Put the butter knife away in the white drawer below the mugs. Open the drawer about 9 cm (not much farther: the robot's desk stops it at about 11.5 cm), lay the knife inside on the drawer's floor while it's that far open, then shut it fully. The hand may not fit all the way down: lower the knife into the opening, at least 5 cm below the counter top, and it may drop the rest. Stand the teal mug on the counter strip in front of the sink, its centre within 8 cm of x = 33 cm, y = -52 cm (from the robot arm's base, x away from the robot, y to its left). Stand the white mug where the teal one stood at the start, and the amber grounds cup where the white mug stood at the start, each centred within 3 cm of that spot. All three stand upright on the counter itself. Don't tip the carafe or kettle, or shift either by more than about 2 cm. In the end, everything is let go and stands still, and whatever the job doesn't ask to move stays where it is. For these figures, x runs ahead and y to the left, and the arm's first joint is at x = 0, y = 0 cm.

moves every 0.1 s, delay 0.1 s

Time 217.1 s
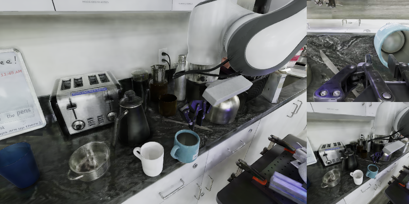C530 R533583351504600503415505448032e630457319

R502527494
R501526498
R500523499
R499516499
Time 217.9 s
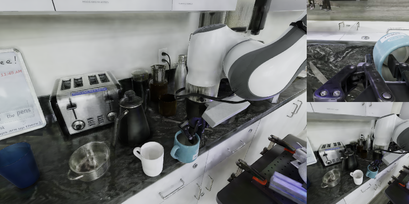C530 R533595348504600503415505448032e624458325

R501508502
R502505502
R502502503
R502498503500500500468
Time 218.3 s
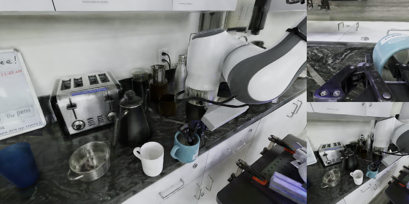C530 R533597348504600503415505448032e622458327

R502495503500500500468
R502496503500500500471
R502496503500500500487
R502496503500500500490
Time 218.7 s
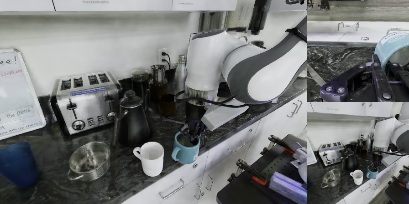C530 R533597348504600503415505448010e622458327

R502496503500500500490
R502496503500500500490
R502496503
R502496503
R502496502
R501496500
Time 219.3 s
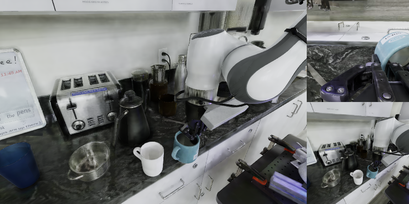C530 R533597349504600502415505448010e622458327

R501497499
R501497498
R501497498
R501497499
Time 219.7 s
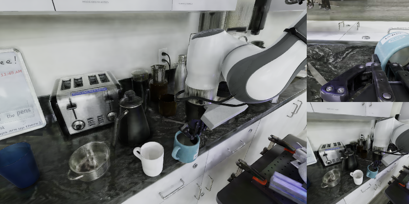C530 R533597349504600503415505448010e622458327

R501497499
R500497500
hold
hold
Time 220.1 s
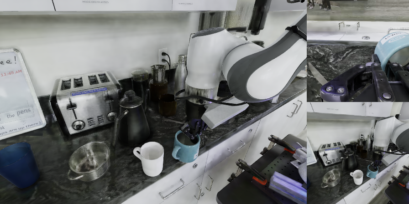C530 R533596349504600503415505448010e623458326

hold
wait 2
R503482501
R506463504
R517448514
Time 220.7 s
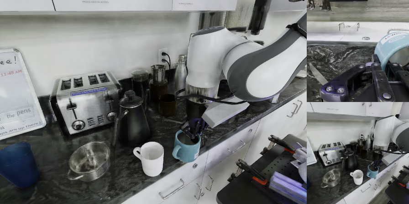C530 R534595348505600501415505448010e625458324

R525438525
R534438534503500501490
R541443538503501502490
R546450539
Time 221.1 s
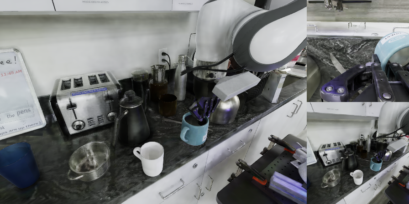C530 R541579355505600502415505447010e637457314

R548456539
R549459539
R548461540
R549462542
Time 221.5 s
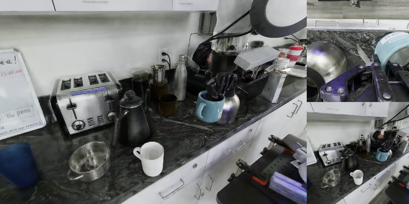C530 R555565366504600503415505448010e650459303

R550462544
R546466543
R543470541503500498490
R540473539503500497490
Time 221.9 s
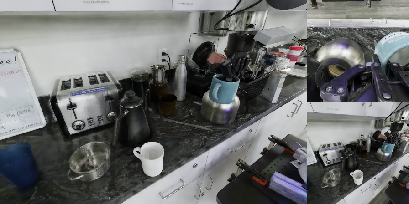C530 R568554375502600500415502448010e657463297

R538474539503500497490
R538473540503501497490
R538472542502501497490
R540472542502501497490
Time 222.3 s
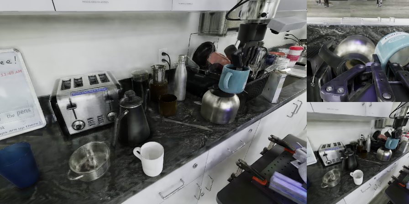C530 R578548383501600501415502447010e660465294

R541472542502501497490
R541473542503501497490
R542474542503501496490
R543476542502501496490
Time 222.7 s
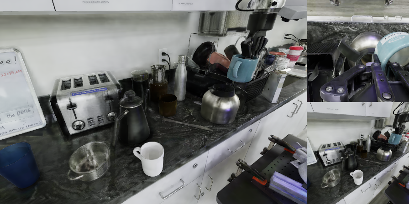C530 R588542391501600501415501447010e661465293

R544477542502501496490
R546478542502502496490
R547479543502502496490
R547480543502502495490
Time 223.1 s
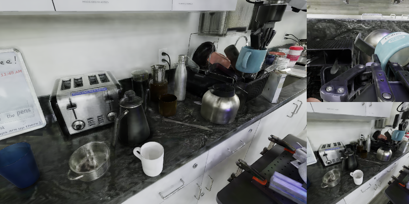C530 R599536399500600502416501446010e661465293

R548482543501502495490
R549484543501502495490
R549486544500502494490
R550489546500502494490
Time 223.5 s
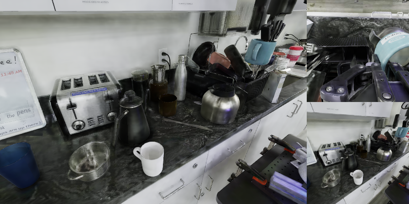C530 R610531406498600503416501446010e661465293

R550491547499502493490
R550493548499502493490
R552494548499503493490
R553496548498503493490
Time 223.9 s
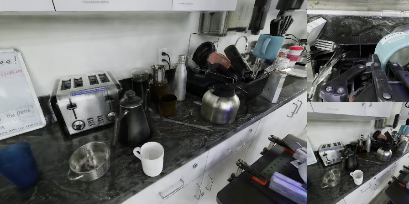C530 R622528414498600504416500446010e661464295

R554497548498503493490
R555498547498503492490
R557500547499503492490
R557501547499502492490
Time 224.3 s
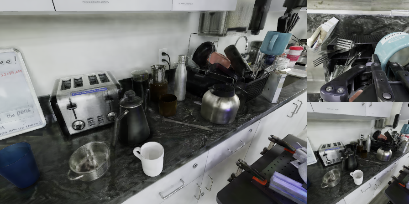C530 R633526422497600504416499446010e659462300

R558503547499502492490
R558505547499503492490
R559506548499503491490
R560509547499503491490
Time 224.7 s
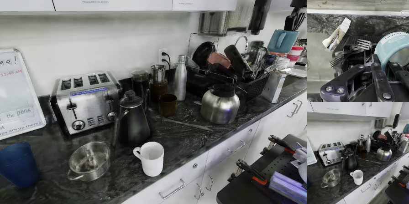C530 R646526429496600504416499446010e658460305

R560510547499503491490
R561511546499503491490
R561513544499503491490
R561515543498503491490
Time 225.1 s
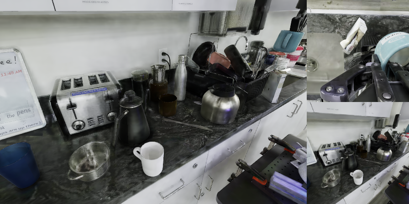C530 R658528437496600504416499446010e657459312

R560516542498503491490
R558518542498503492490
R557520542498503493490
R555522541498503493490
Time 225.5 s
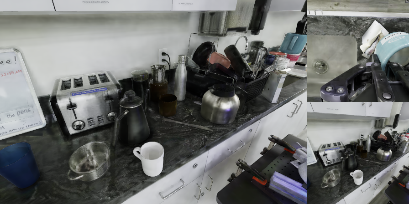C530 R672531444498600504416501446010e655458320

R554525540498503493490
R554528540498502493490
R553530538498502493490
R553533537498502493490
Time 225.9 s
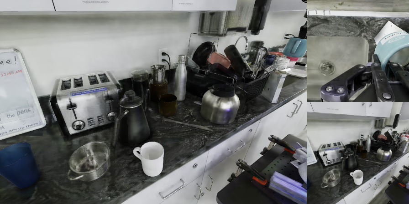C530 R683537450498600505416501446010e652457330

R552536535497503493490
R551538533497503493490
R548541531497503492490
R547544530497502492490
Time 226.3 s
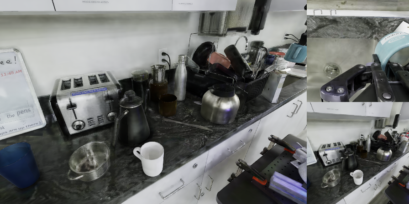C530 R693546456497600505415500447010e649458342

R545545528497502492490
R542548525497502492490
R540550523497501492490
R537551521497501493490
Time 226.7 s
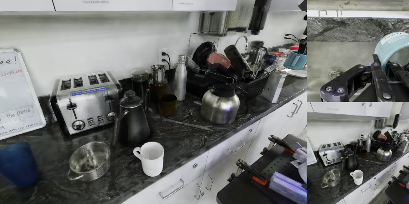C530 R700558461498600505415501447010e647462353

R533553519497501493490
R531555518497501493490
R529556516497501493490
R525556514497501494490
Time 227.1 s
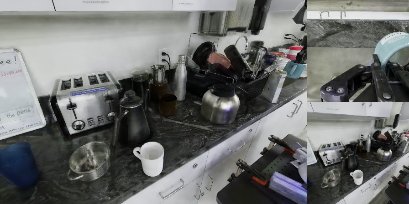C530 R705571464499600505415502448010e647466362

R523553511497500494490
R521548509497500494490
R520541508497500494490
R518531507498500494490
